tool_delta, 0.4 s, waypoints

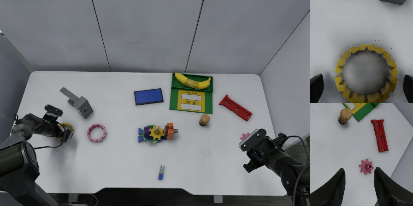R 328 686 211, -2 80 60, 71 -41 57, 33. L -392 921 334, 11 97 24, 91 0 -41, 97. Camera 952, 2 89 46, 100 -2 0

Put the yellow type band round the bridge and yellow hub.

R500500500500500500499 L501502515499500501501
